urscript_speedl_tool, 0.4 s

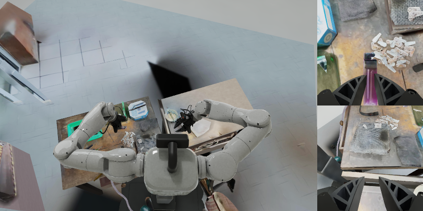R 129 1197 507, -61 77 -20, -30 0 95, 24. L -259 1253 543, 19 98 0, 10 -1 -100, 19. Camera 1347, 0 87 50, 100 0 0

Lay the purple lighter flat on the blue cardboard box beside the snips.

speedl(in_tool([0.000, 0.000, 0.000, 0.00, 0.00, 0.00]), a=5) # right
rq_move(185) # right
speedl(in_tool([0.187, -0.193, 0.041, 0.12, 0.00, -0.51]), a=5) # left
rq_move(234) # left
